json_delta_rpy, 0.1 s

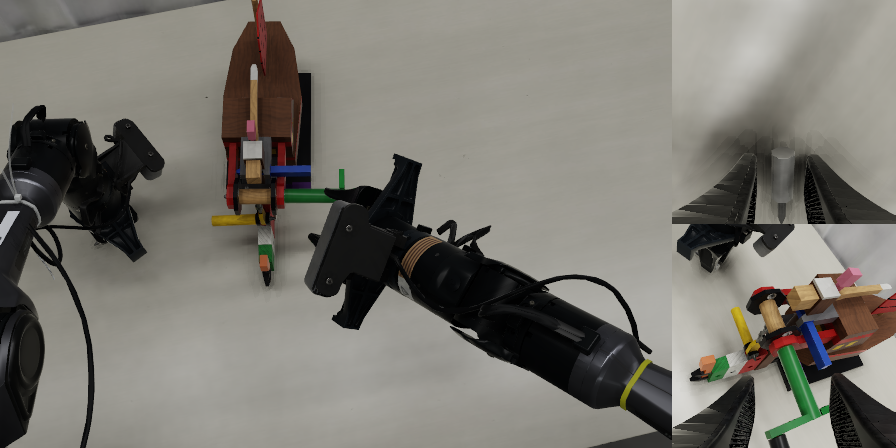R 322 -10 219, 62 51 -60, 78 -46 43, 40. L 423 251 19, 0 0 -100, -85 -53 0, 26. Camera 76 18 904, 33 -4 -94, -13 -99 0

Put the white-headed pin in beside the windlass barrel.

{"left": {"position": {"x": 0.4, "y": 0.1, "z": -0.1}, "grip": 0.27}}
